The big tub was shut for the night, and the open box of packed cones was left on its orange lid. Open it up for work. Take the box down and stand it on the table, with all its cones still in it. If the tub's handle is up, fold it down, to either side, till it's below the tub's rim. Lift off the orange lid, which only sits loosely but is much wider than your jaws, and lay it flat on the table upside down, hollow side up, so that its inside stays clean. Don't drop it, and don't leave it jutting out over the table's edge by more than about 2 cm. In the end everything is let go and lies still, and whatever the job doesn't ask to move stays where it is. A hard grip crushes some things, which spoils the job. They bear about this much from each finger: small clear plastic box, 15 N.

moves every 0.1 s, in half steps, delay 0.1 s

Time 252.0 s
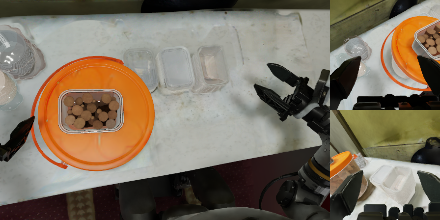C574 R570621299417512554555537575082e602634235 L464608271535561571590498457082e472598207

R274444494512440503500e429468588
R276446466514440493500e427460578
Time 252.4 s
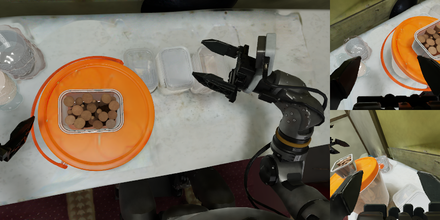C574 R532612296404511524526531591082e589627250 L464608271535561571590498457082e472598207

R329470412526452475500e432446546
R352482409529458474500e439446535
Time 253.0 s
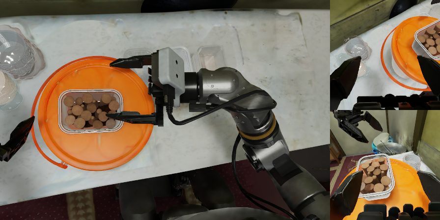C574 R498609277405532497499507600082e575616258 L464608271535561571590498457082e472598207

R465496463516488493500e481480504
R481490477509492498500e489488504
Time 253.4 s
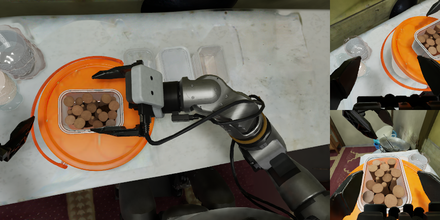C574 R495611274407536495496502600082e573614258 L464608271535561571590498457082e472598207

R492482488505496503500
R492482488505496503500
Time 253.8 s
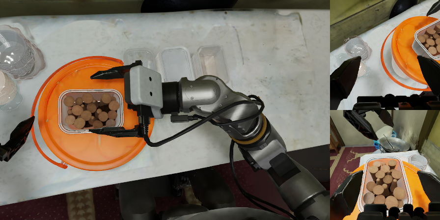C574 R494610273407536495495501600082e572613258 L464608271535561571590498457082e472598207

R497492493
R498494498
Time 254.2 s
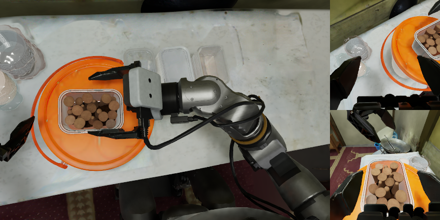C574 R494609272407535495494500600082e572613259 L464608271535561571590498457082e472598207

hold
hold
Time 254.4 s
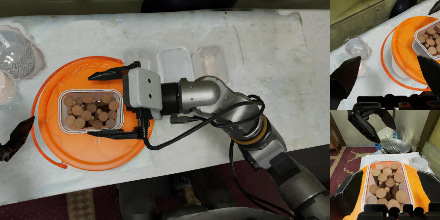C574 R494609272407535494494500600082e572613259 L464608271535561571590498457082e472598207

R498504498
R497510495500498500500
R497514493500496500500
R497516493
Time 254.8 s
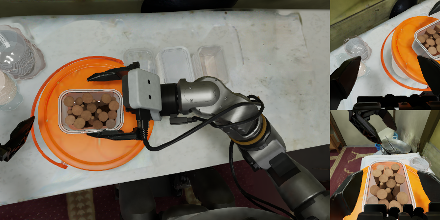C574 R493609271406534493493500600082e572613258 L464608271535561571590498457082e472598207

R498518498
R498518502
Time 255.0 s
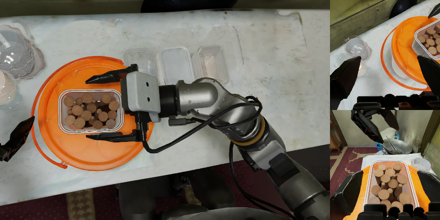C574 R493610271406534492492500600082e572613258 L464608271535561571590498457082e472598207

R498518502500500498500
R498518502
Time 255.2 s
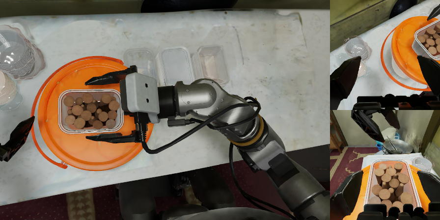C574 R493611271406534492492501600082e572614258 L464608271535561571590498457082e472598207

R498518502
R500518502
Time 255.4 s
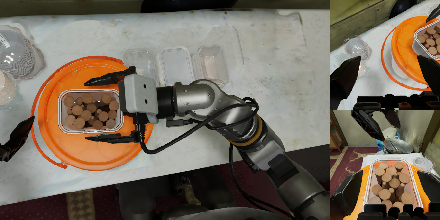C574 R493612271406534492491500600082e572614258 L464608271535561571590498457082e472598207

R499514504
R499512504
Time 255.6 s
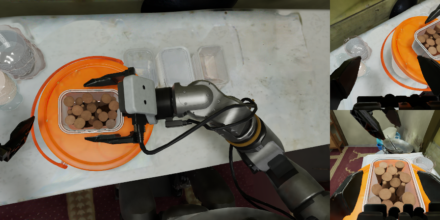C574 R493612270406534492491500600082e572614258 L464608271535561571590498457082e472598207

R497514503
R498516502
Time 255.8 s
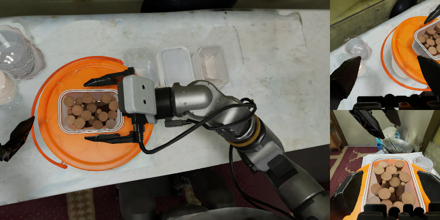C574 R492613271406534492491500600082e572615257 L464608271535561571590498457082e472598207

R498516502
R497516503
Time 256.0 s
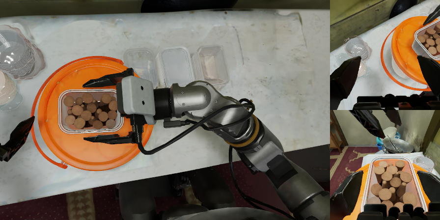C574 R492614270407534492491500600082e572615257 L464608271535561571590498457082e472598207

R497516503
R499516504
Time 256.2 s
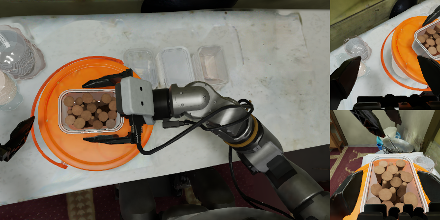C574 R492614270407535492491500600082e572615257 L464608271535561571590498457082e472598207

R500514502
R500510502
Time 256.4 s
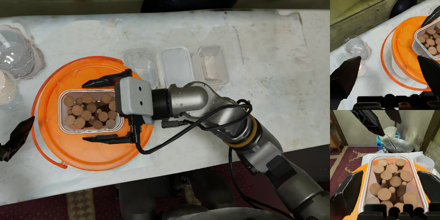C574 R492615271406534492491500600082e572615257 L464608271535561571590498457082e472598207

R502508502
R502508502
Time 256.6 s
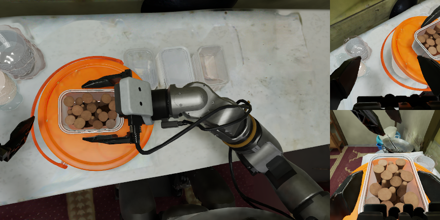C574 R492615271407535492492500600082e572616257 L464608271535561571590498457082e472598207

R502508502
R502506502
hold
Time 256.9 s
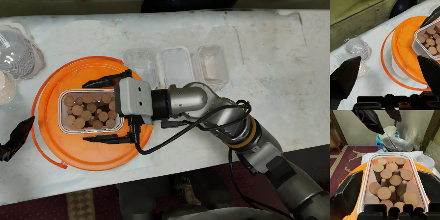C574 R492616271407535492492500600082e572616257 L464608271535561571590498457082e472598207

hold
hold
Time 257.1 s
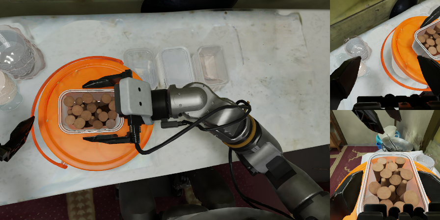C574 R492616271407535492492500600082e572616257 L464608271535561571590498457082e472598207

R500502500500498500495
R500500500500498500495
R500500500500500500494
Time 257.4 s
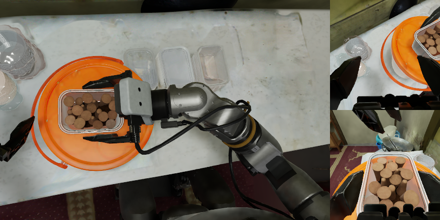C574 R492616271407535492491500600077e572616257 L464608271535561571590498457082e472598207

R500500500500500500494
R500498500500500500494
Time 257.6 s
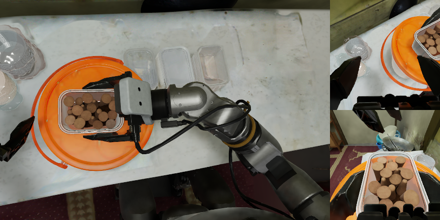C574 R492616271407535492491500600073e572616257 L464608271535561571590498457082e472598207

R500498500500500500494
R500500500500500500494
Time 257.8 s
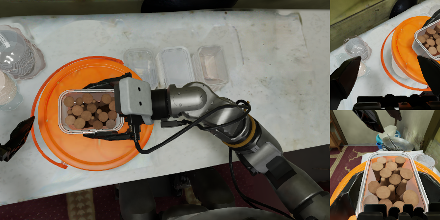C574 R492616271407535492491500600071e572616257 L464608271535561571590498457082e472598207

R500498500500500500495
R500498500500500500495
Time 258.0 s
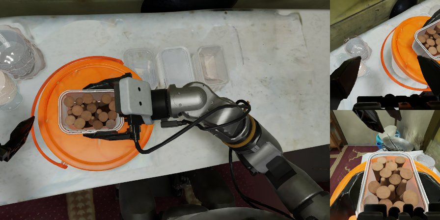C574 R492616271407535492491500600071e572616257 L464608271535561571590498457082e472598207

R500488500500500500507
R500476500
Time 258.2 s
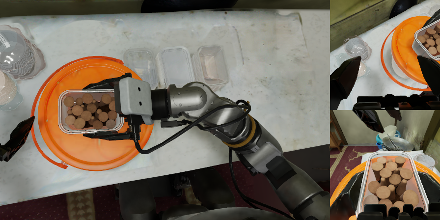C574 R492616271407536492492500600071e572615257 L464608271535561571590498457082e472598207

R500464500
R499458496
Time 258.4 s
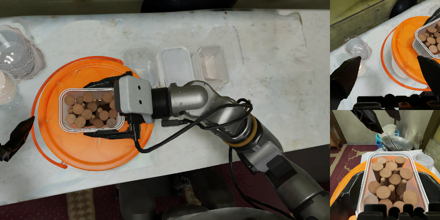C574 R492614272407537493492500600071e572614258 L464608271535561571590498457082e472598207

R497468493
R497482495
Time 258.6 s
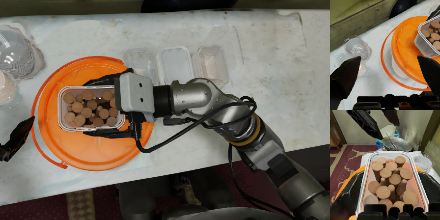C574 R492611271407537492492500600071e571613258 L464608271535561571590498457082e472598207

R498490498
R498492498
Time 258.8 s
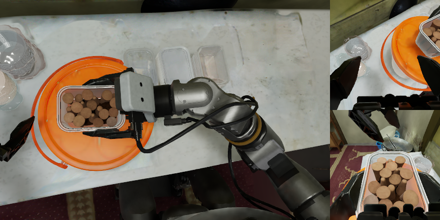C574 R492611271407536492492500600071e571612258 L464608271535561571590498457082e472598207

R498492498
R498492498
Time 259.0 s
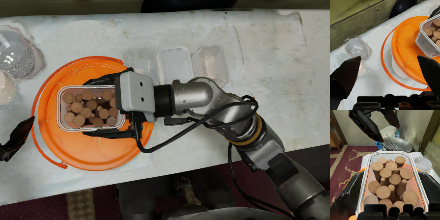C574 R492610271407536492492500600071e571612258 L464608271535561571590498457082e472598207

R498494498
hold
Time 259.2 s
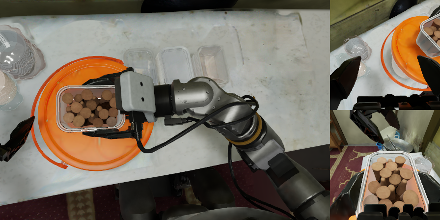C574 R492610271407536492491500600071e571612258 L464608271535561571590498457082e472598207

hold
hold
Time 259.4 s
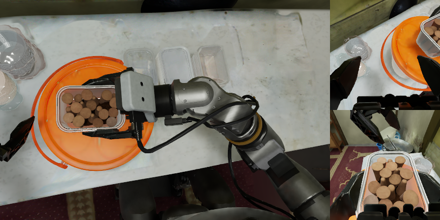C574 R492610271407535492491501600071e571612258 L464608271535561571590498457082e472598207

hold
R503498503500500502500e504504501
R520496513499502506500e518508502
R543492528500506510500e540516505
R567490538501508515500e562524506
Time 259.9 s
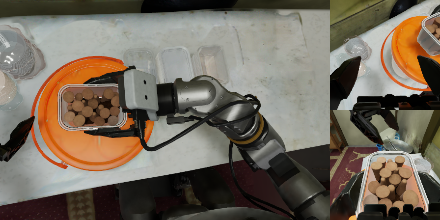C574 R495610274406533494494501600071e574613259 L464608271535561571590498457082e472598207

R586486536502506519500e578528501
R603488525504504517500e592530494
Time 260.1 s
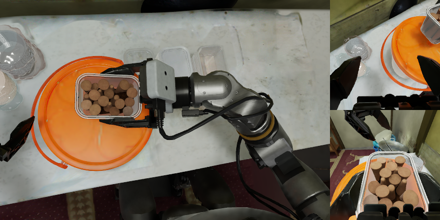C574 R503609278404529497497500600071e581616259 L464608271535561571590498457082e472598207

R612490511509504514500e602528484
R617496492512502511500e609522473
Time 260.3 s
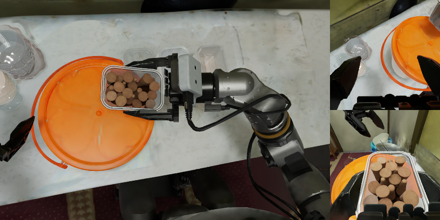C574 R513609281403526500500499600071e590618258 L464608271535561571590498457082e472598207

R613502472513498505500e609516461
R604508450513492499500e605506454
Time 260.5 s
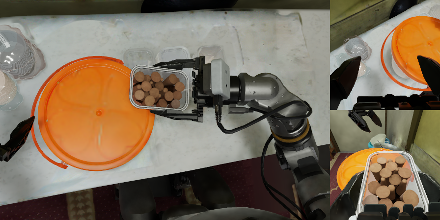C574 R524610280403525503501495600071e600620255 L464608271535561571590498457082e472598207

R591512434512486492500e595496450
R579518423511484488500e586486448
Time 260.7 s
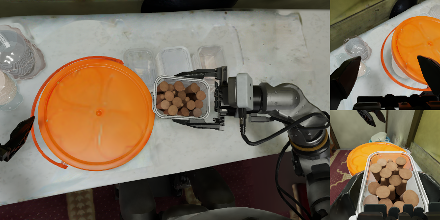C574 R533612275404527501498492600071e609620250 L464608271535561571590498457082e472598207

R563520422507484485500e573482449
R548518425505484487500e557480456
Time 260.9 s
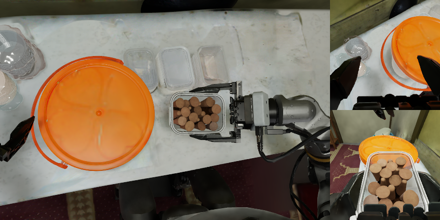C574 R540614268405532496493489599071e616618246 L464608271535561571590498457082e472598207

R534516438503486488500e540482466
R521512460500490492500e526488477
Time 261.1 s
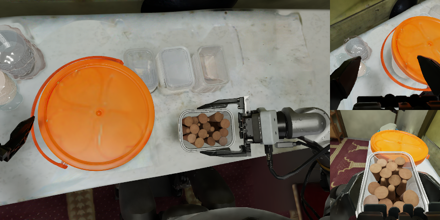C574 R543615262407536492487488599071e620616243 L464608271535561571590498457082e472598207

R511506480499496496500e513494489
R505504495
